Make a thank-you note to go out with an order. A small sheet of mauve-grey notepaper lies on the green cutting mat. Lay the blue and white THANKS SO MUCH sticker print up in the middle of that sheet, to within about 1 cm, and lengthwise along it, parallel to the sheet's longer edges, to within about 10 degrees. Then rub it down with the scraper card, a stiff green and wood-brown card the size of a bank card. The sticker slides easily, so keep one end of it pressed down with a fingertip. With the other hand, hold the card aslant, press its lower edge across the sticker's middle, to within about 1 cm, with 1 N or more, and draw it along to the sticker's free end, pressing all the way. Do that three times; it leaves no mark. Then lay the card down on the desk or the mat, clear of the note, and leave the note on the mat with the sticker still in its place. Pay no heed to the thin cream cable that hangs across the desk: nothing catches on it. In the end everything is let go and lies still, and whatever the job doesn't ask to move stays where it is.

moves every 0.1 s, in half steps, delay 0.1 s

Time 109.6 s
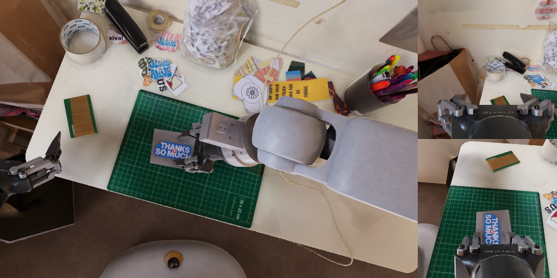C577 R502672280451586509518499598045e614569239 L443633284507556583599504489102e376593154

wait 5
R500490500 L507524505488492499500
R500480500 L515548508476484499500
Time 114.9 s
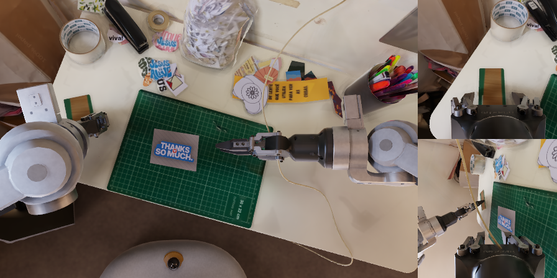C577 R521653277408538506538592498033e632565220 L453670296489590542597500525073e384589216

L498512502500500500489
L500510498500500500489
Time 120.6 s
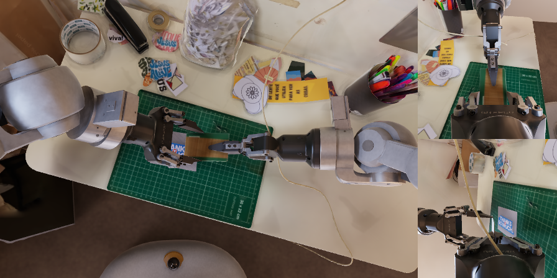C577 R517655278408538507538592498002e623555234 L515654278574567494492501400054e390567236

L498504500
L498504500
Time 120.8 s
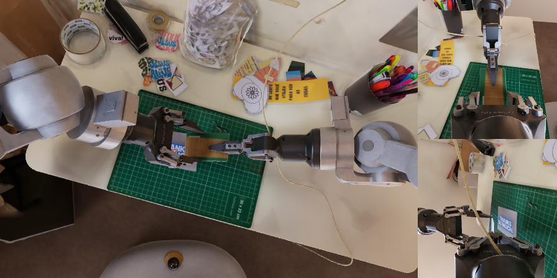C577 R517655278408538507538592498002e623555234 L515654278574567494492501400054e390567236

L498504502
L498502502500500500517
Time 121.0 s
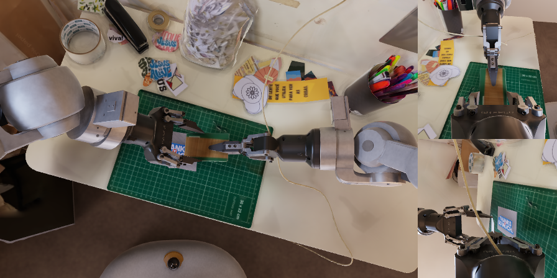C577 R517655278408539507538592497002e623555234 L515654278574567494492501400054e390567236

L498502500500500500517
L498502500500500500513
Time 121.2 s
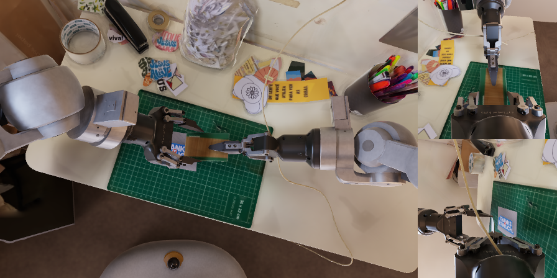C577 R517655278408538507538592497002e623555234 L515654278574567495492501400056e390567236

hold
hold
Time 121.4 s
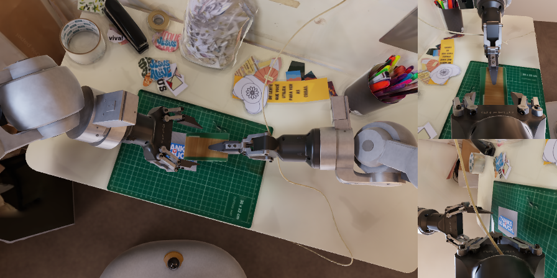C577 R517655278408538507538592497002e623555234 L515654279574568495492501400069e390567236

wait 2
L474498501
L450498502
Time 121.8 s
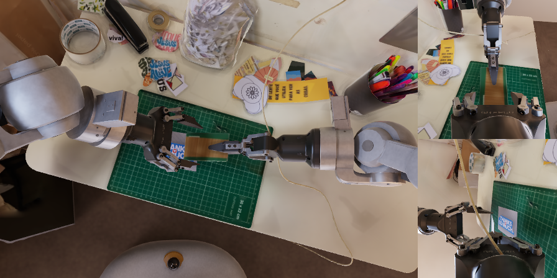C577 R517655278408538507538592497002e623555234 L515654279574567495492501400069e390567236

R492506497498504484499 L438510505500498500487
R485510496498508470499 L444516503500500500487
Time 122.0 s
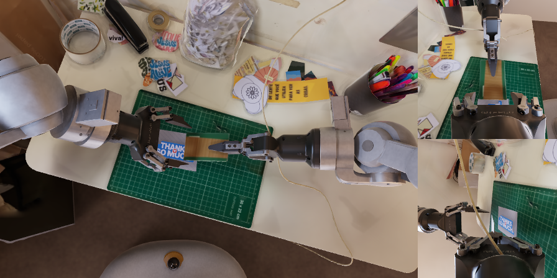C577 R517656278409541507541591497002e623554234 L508655279574567495492501400067e387566233

R483494492500504484499 L466514500498500502490
R487496490498502486499 L474518501498498500462
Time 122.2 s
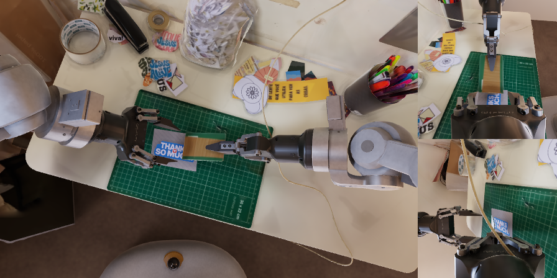C577 R515657278414549509549587495002e624550234 L503656279574567495492501400058e385565231

R493508495495506476499 L476524499500500500464
R485498496498504480499 L468530500500498502475
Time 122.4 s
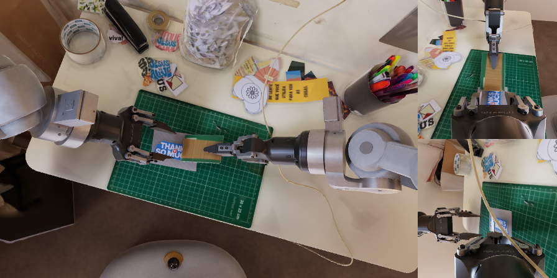C577 R515658277418556511555583493002e624548234 L501658279574567495492501400037e384566231

R487496493499502490499 L484514500500500500493
R493502493499502490499 L492514501500500500478
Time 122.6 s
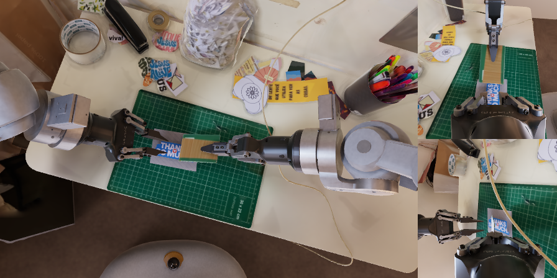C577 R513657277421560511560580492002e623546234 L499660279574568495493501400022e384566230

R496506497499502488499 L494518501500500500478
R490500497499502490499e505506495 L494520499498500500488
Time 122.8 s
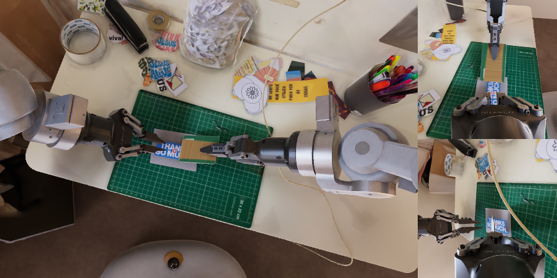C577 R513658277424564512563577490002e623545234 L497662279574567495492501400006e384567229

R494500497499502492499e509512491 L496514500
R494498497500502496499 L498510500e500512496
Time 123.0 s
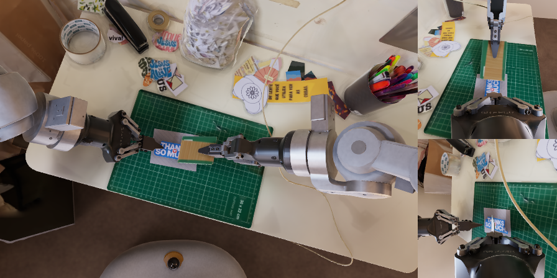C577 R512659277427567512566574490002e623545234 L497664279574568495493500400000e384568229

R496500498499502494499 L498510498e499512494
R496500498499502494499 L498510500
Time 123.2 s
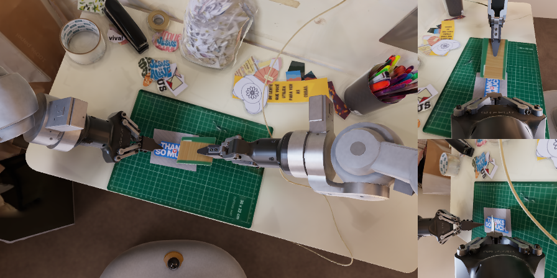C577 R512659276428568512568573489002e623545234 L496665279574568494492500400000e384569229

R494498499499500494499e503510496 L496510502
R496500500e507516493 L498506502
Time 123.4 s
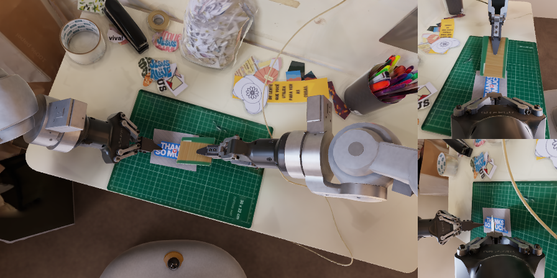C577 R512659276430570513569571488002e623545234 L496666279573568494493500400000e384569229

R496498500
hold
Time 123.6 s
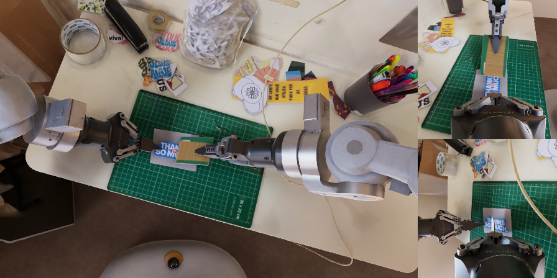C577 R511659276431571512570571488002e624546234 L495667279573568495493500400000e384570229

hold
hold
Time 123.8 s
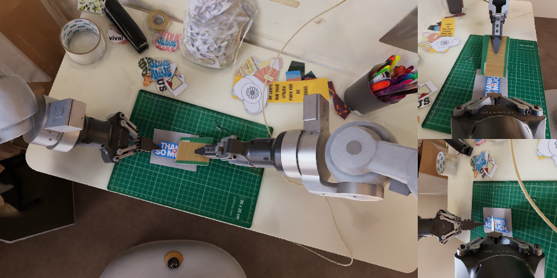C577 R511659276431571512570571488002e624547234 L496667279574568495493500400000e384570229

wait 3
R496508500 L500510500
R492516501 L500520500
R490518501 L500524500
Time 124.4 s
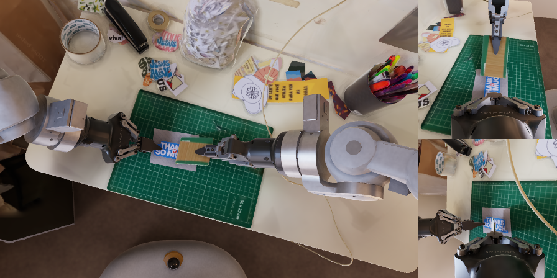C577 R511659276431571512570570488002e624547234 L496667279574567494492500400000e384570229

R494516503e502526498 L498522502
R496520502e503530494 L498514502
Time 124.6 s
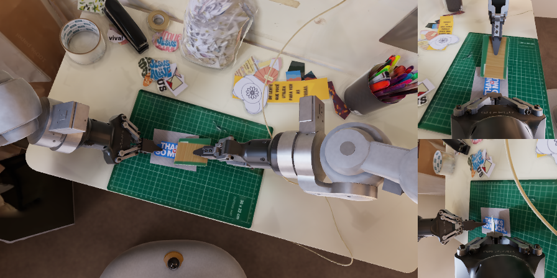C577 R510661276431571512570570488002e623548235 L496669279574567494492500400000e385571230

R500524500 L496510500
R506516499 L494508499
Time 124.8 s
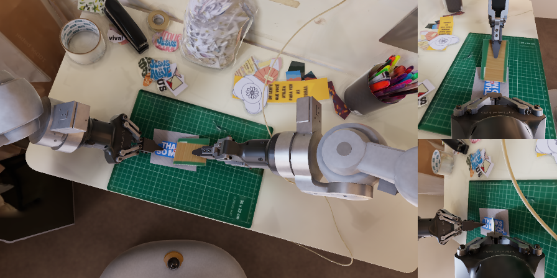C577 R510664276430571512570571488002e623552234 L496670279574567494492500400000e386571230

R514508498 L494508499
R528506495e519510476 L494508499
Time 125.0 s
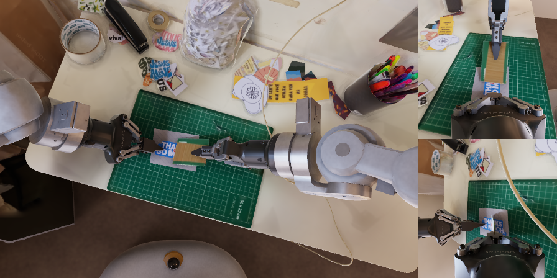C577 R510664276430570512569571489002e623553234 L496670279574567494492500400000e386571230

R539506493e528510466 L494508499
R539506493 L494508499
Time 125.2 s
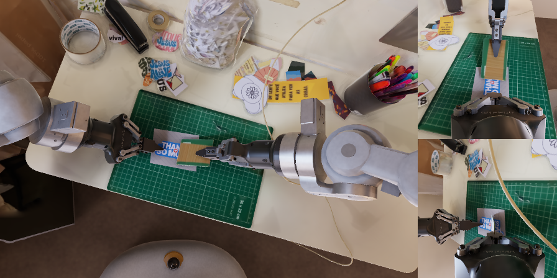C577 R513664276430570512569571489002e625553231 L496670279574567494492500400000e386571230

R537506491 L494508499
R533506492 L494508499
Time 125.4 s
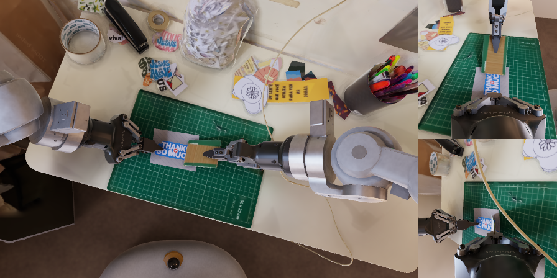C577 R516664276430570513569571489002e628553229 L497670279574567494492500400000e386571230

R531506492 L494508499
R525502493 L494508499
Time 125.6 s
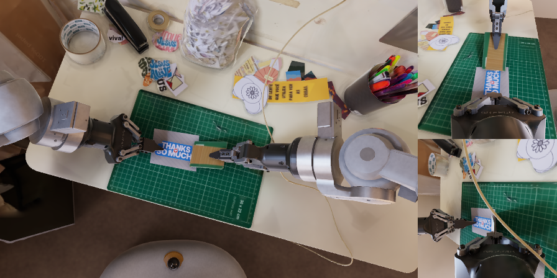C577 R519664275430570513569571489002e629553227 L497670279574567494492500400000e386571230

R520498496 L494508499
R502482498 L494508499
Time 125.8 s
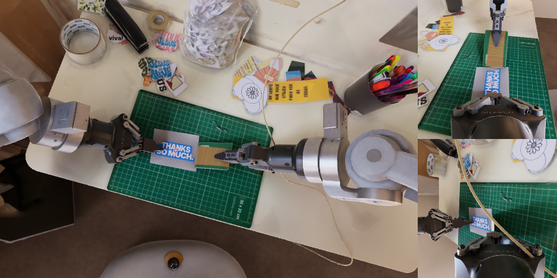C577 R521664275430571513570571488002e630552225 L497670279574567494492500400000e386571230

R488468499 L494508499
R456474505e493508509 L494508499
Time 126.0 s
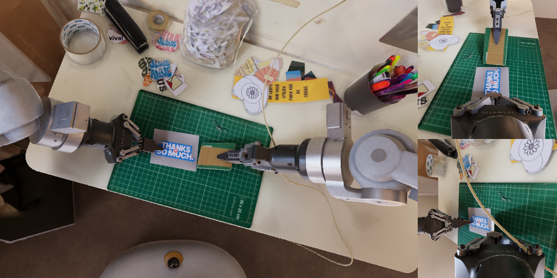C577 R522663275431571512570570488002e630552225 L497670279574567494492500400000e386571230

R435488512e479524527 L494508499
R450496504 L494508499
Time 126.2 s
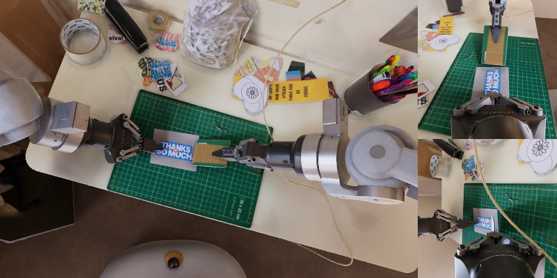C577 R517660276431571513570570488002e630552226 L497670279574567494492500400000e386571230

R468508502 L494508499
R472520503 L494508499
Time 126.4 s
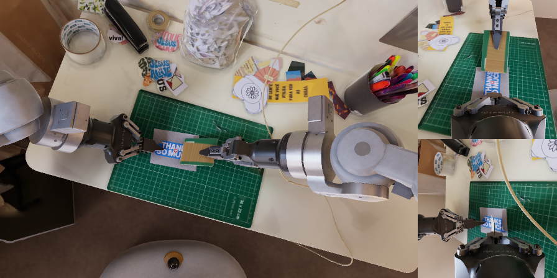C577 R513660276431571512570570488002e628554228 L497670279574567494492500400000e386571230

R478524501 L494508499
R492524501 L494508499
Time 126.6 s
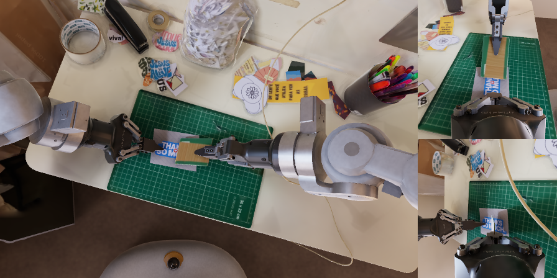C577 R511662276431571512570570488002e626555230 L497670279574567494492500400000e386571230

R506516501e505520491 L494508499
R512508497e512516482 L494508499
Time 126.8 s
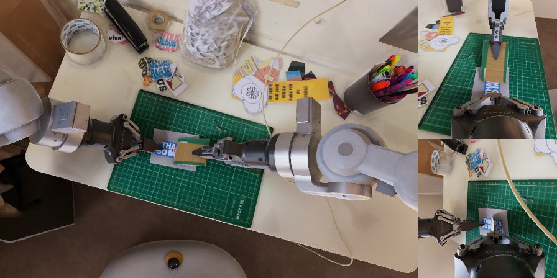C577 R510664277430571512570571489002e626557230 L497670279574567494492500400000e386571230

R530506494 L494508499
R537506491 L494508499
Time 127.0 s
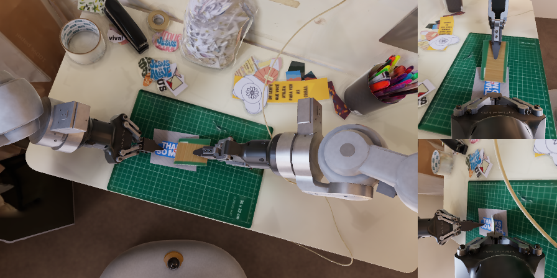C577 R511664276430570512569571489002e627558229 L497670279574567494492500400000e386572230

R539506491 L496508498
R537506491 L496508498
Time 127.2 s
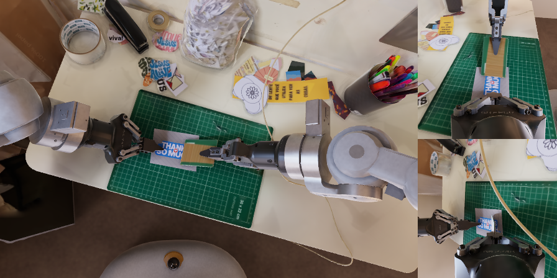C577 R514664276430570513569571489002e629558226 L497670279574567494492500400000e386572230

R535506492 L494508499
R532506494 L494508499
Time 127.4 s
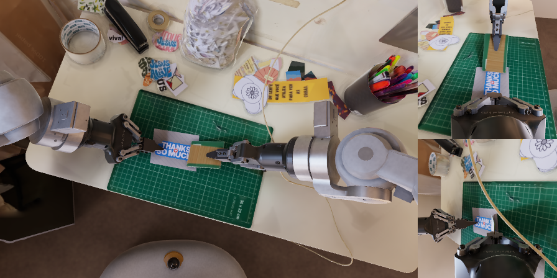C577 R518664275430570513569571489002e630557224 L497670279574567494492500400000e386572230

R524502495 L494508499
R518498496 L494508499
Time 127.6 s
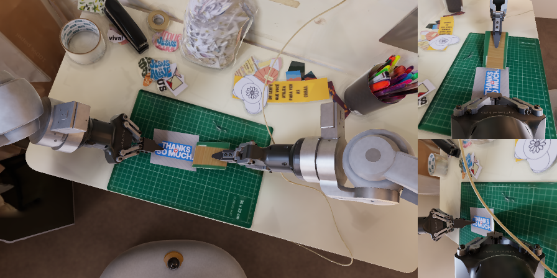C577 R520664275430570513569571489002e631557223 L497670279574567494492500400000e386572230

R504482498 L494508499
R490468499 L494508499
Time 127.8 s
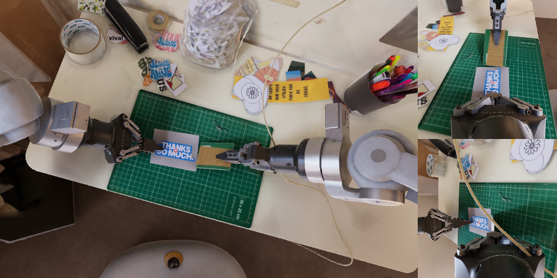C577 R522664275431571513570570488002e632556222 L497670279574567494492500400000e386572230

R456474505 L494508499
R433488510 L494508499
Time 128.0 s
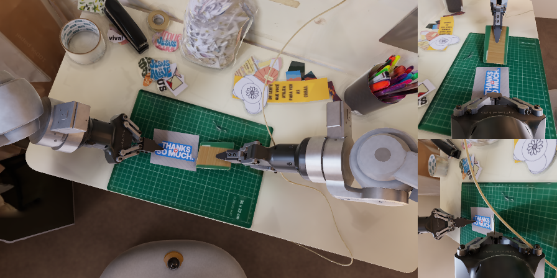C577 R520661275431571513570570488002e632555222 L497670279574567494492500400000e386572230

R450496504e483520524 L494508499
R468508500e489524511 L494508499
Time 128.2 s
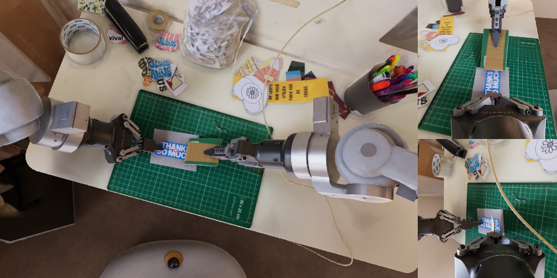C577 R515660276431571513570570488002e630556225 L497670279574567494492500400000e386572230

R474520503 L494508499
R478524503 L494508499
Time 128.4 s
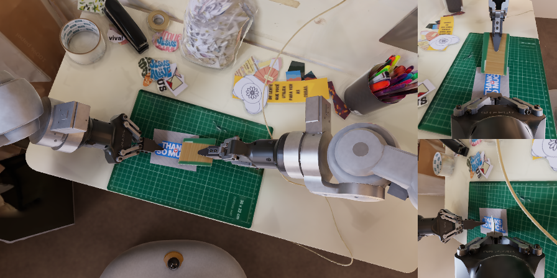C577 R512661276431571512570570488002e629559226 L497670279574567494492500400000e386572230

R490524501 L494508499
R506516501 L494508499
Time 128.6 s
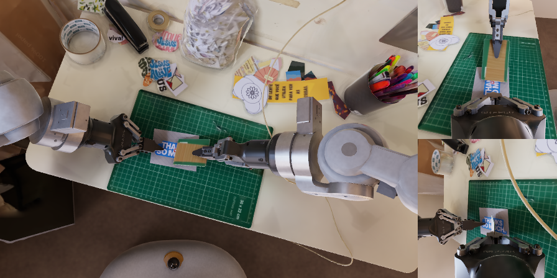C577 R510663276431571512570570488002e627560228 L497670279574567494492500400000e386572230

R514508496 L494508499
R530506494 L494508499
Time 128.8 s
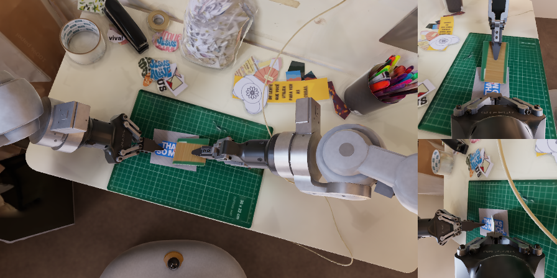C577 R510664277430570513569571489002e627561228 L497670279574567494492500400000e386572230

R539506491e521504471 L494508499
R539506491e520504469 L494508499
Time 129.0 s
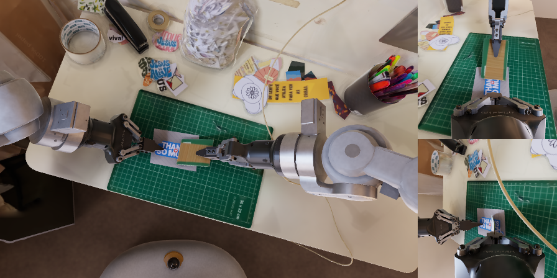C577 R513664276430570512569571489002e628560226 L497670279574567494492500400000e386572230

R535506492 L494508499
R533506492 L494508499
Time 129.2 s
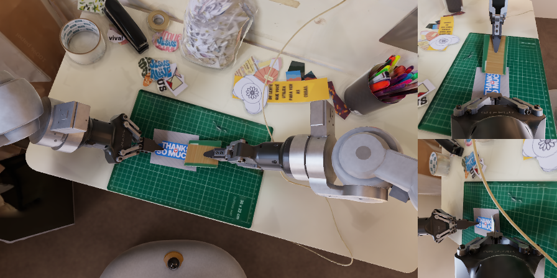C577 R516664276430570513569571489002e630561223 L497670279574567494492500400000e386572230

R531506492 L494508499
R520506496 L494508499
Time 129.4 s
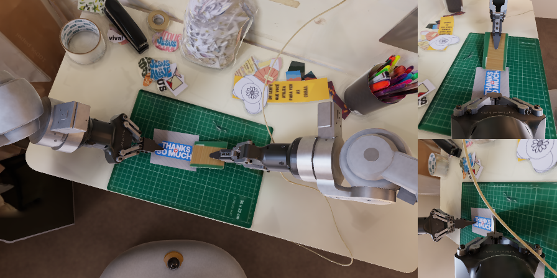C577 R519664275430570513569571489002e632560221 L497670279574567494492500400000e386572230

R514502496 L494508499
R512498497 L494508499
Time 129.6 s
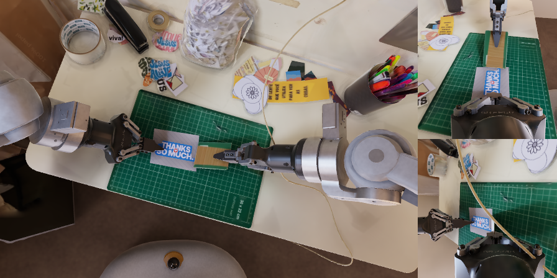C577 R521664275430570513570571488002e632560220 L497670279574567494492500400000e386572230

R512492497 L494508499
R506490497 L494508499
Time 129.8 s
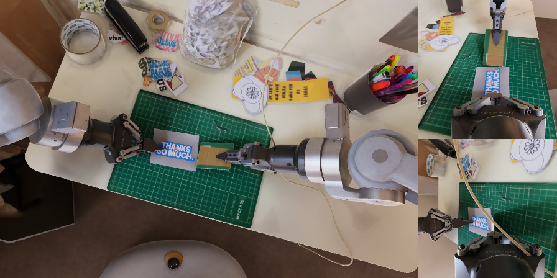C577 R522664275431571513570571488002e633559219 L497670279574567494492500400000e386572230

R504488498 L494508499
R504488498 L494508499
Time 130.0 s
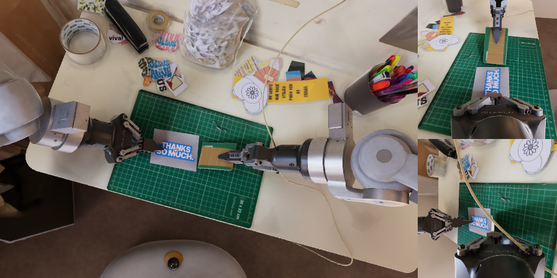C577 R523663274431571512570570488002e634559218 L497670279574567494492500400000e386572230

R504488498 L494508499
R502488498e502484502 L494508499
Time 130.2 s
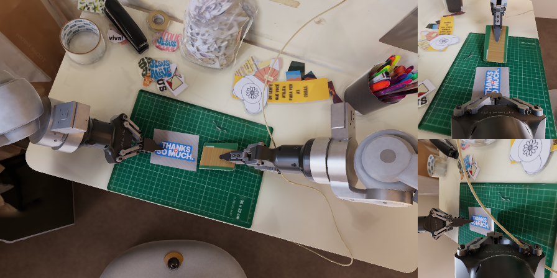C577 R523662274431571512570570488002e634558218 L497670279574567494492500400000e386572230

R500492500e500486504 L494508499
L494508499
